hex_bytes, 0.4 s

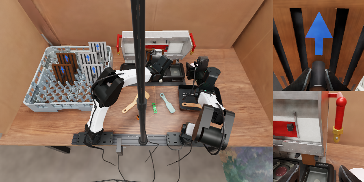R 308 638 566, -17 15 97, 99 1 17, 42. L 99 689 626, -4 47 88, 100 6 1, 16. Camera 880, 0 86 52, 100 1 0

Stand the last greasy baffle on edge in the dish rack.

80080080080080080085D79E691698804819811FFF
